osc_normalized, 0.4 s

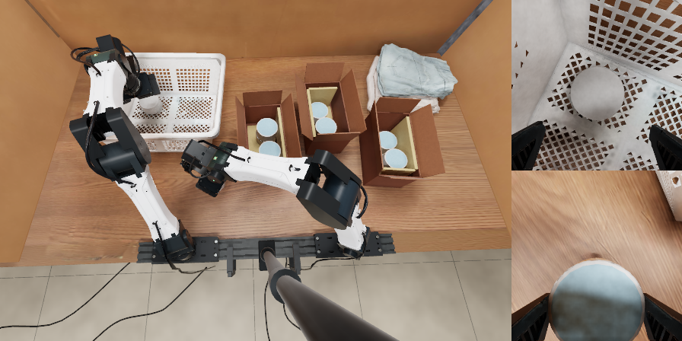R 214 166 59, 15 28 -95, 88 -47 0, 72. L 503 407 109, 35 12 -93, 31 -95 0, 90. Camera -27 33 790, 34 -1 -94, -3 -100 0

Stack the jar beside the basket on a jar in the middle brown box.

[0.021, -0.001, 0.406, 0.053, -0.030, 0.003, 0.33, 0.000, 0.000, 0.000, 0.000, 0.000, 0.000, -1.00]
